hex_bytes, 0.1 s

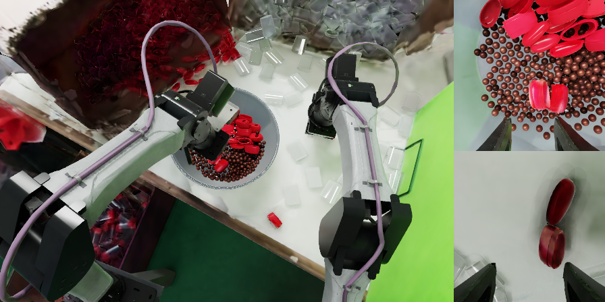R 235 700 342, 6 96 27, -23 28 -93, 52. L -45 645 256, 13 97 19, 83 0 -56, 32. Camera 752, -1 94 34, 100 1 0

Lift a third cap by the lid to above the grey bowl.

80380E81F7F280780267F7FB806801800800800A43
